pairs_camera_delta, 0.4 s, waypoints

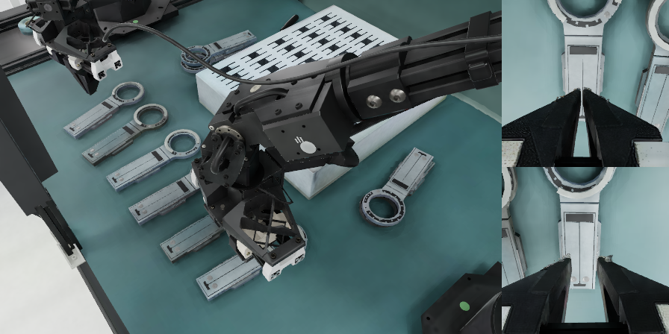R -8 95 504, 0 64 77, 57 63 -53, 17. L -261 -131 692, 1 63 77, 79 47 -40, 0. Camera 510, -1 -64 -77

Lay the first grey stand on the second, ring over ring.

R: position x=+2 y=-3 z=+1 rotation rx=+0.1 ry=+0.5 rz=+0.1 grip=-1 | L: position x=+0 y=+0 z=+0 rotation rx=-0.2 ry=-0.3 rz=-0.3
